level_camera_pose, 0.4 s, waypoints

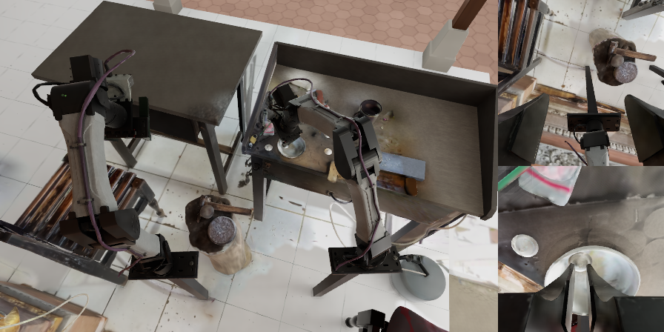R 117 907 622, -14 95 29, 90 0 43, 13. L -326 626 456, 1 88 48, 100 -1 1, 87. Camera 929, -2 87 50, 100 2 0
R529727406486595529590500543013 L418657364501588548600499501087

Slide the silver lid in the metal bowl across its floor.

R531712406486595529590500543022
